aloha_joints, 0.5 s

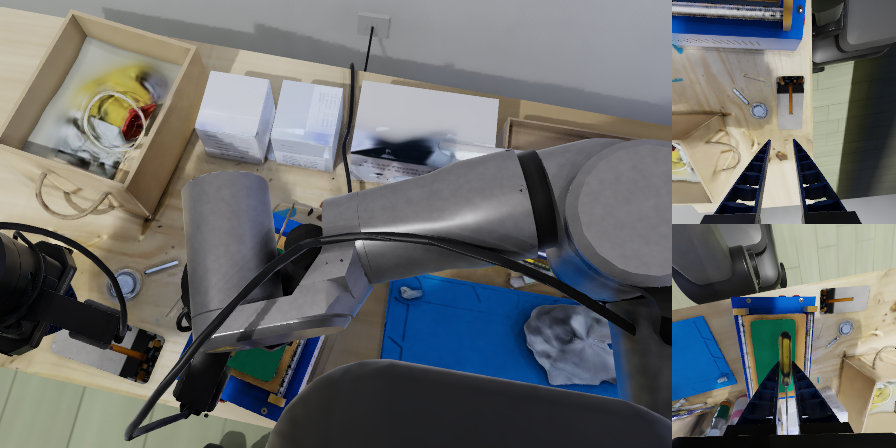R joints -109 -15 86 -98 87 -67 30, 219 149 177, -1 13 -99, 19 97 12, 16. L joints -69 116 -89 -138 -95 -55 -32, 190 373 161, 0 0 -100, -99 14 0, 30. Camera 131 23 848, 31 5 -95, 17 -99 0
[-1.196, 2.018, -1.555, -2.417, -1.651, -0.964, -0.566, 0.30, -1.894, -0.255, 1.501, -1.707, 1.520, -1.167, 0.516, 0.16]

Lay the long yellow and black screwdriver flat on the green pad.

[-1.196, 2.018, -1.555, -2.417, -1.651, -0.964, -0.566, 0.29, -1.843, -0.199, 1.564, -1.654, 1.577, -1.118, 0.517, 0.00]
